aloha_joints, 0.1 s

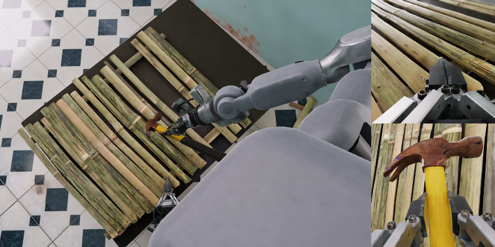R joints -41 24 -40 113 93 -11 14, 347 -110 114, 38 55 -74, 25 -83 -49, 25. L joints 46 -54 79 -83 -17 -37 -54, 231 -4 37, 76 -60 -26, -62 -78 0, 2. Camera 103 25 1127, 21 -19 -96, -68 -73 0
[0.799, -0.938, 1.387, -1.456, -0.303, -0.641, -0.947, 0.02, -0.711, 0.418, -0.690, 1.964, 1.625, -0.201, 0.239, 0.28]

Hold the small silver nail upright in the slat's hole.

[0.800, -0.938, 1.387, -1.456, -0.303, -0.641, -0.947, 0.00, -0.721, 0.522, -0.661, 1.988, 1.509, -0.196, 0.493, 0.00]
